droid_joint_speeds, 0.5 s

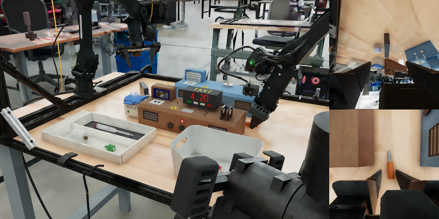R joints -12 84 31 -16 -4 -11, 50 -193 18, 1 35 -94, 100 -1 0, 31. L joints 73 95 62 -78 34 -56, 160 298 124, -46 -45 -77, 69 -72 0, 79. Camera -844 -372 426, 81 45 -38, 49 -87 -1

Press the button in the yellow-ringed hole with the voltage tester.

[-0.03, -0.24, 0.07, -0.31, -0.02, -0.02, 0.12, 0.00, 0.00, 0.00, 0.00, 0.00, 0.00, 0.00]
